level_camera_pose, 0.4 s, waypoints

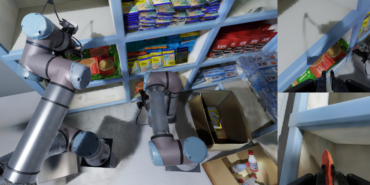R 12 1263 710, -33 44 84, -17 -90 40, 14. L -293 595 544, 1 88 47, 85 24 -47, 12. Camera 1346, 0 87 49, 100 0 0
R503816428467544584483410540014 L427649386501588547585524453012

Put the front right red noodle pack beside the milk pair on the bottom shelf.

R506824434458536584484407532000 L427649386501588547585524453011
